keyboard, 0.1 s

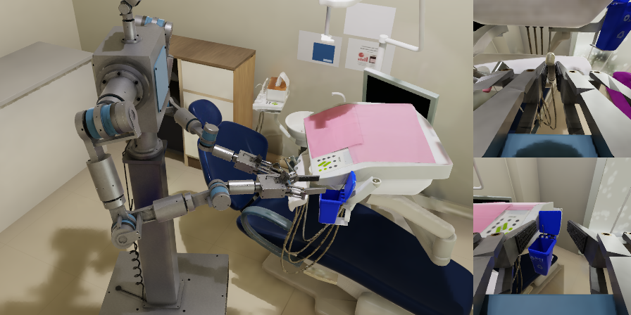R 284 992 1288, 98 10 18, 18 1 -98, 59. L 201 1184 1588, 93 29 -22, -22 -1 -97, 13. Base. Camera 2172, 0 56 83, 100 0 0

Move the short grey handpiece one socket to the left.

L> d2 f6 s1 x13
